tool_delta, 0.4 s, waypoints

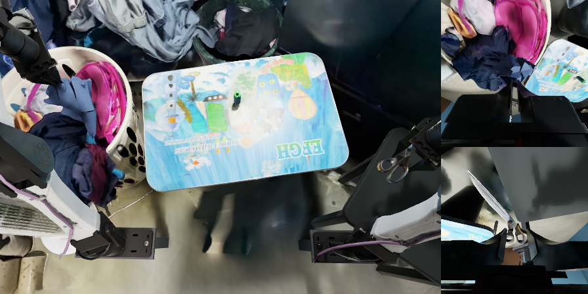R 458 757 210, -3 100 -5, 62 -2 -78, 48. L -432 594 381, -9 96 25, 90 -3 43, 9. Camera 1355, -4 95 32, 100 5 0

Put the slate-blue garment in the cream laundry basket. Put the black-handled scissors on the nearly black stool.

R513537521502504495456 L525451530502499500491
